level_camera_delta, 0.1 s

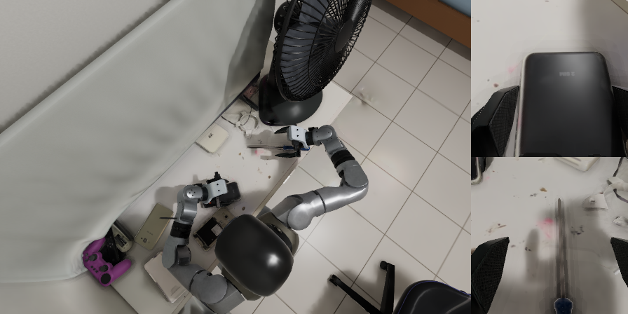R 154 807 287, -85 53 3, 2 -2 100, 81. L -22 871 122, 75 64 16, 24 -4 -97, 72. Camera 884, 0 96 28, 100 0 0

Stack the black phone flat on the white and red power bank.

R469507487498497504501 L504475504504501498489
